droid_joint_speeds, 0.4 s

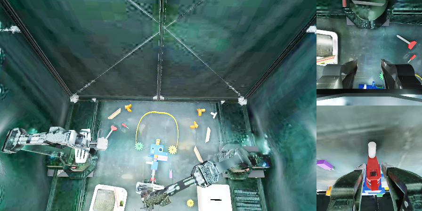R joints 23 50 -36 -26 92 -56, -112 29 39, 51 -9 -86, 13 99 -2, 21. L joints -3 -44 26 1 102 -4, 1 336 276, 1 -8 -100, 100 2 1, 40. Camera -226 20 1231, 44 -2 -90, 1 -100 2

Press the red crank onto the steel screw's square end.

[-0.03, -0.03, 0.06, -0.01, -0.03, -0.01, 1.00, 0.00, 0.00, 0.00, 0.00, 0.00, 0.00, 0.22]
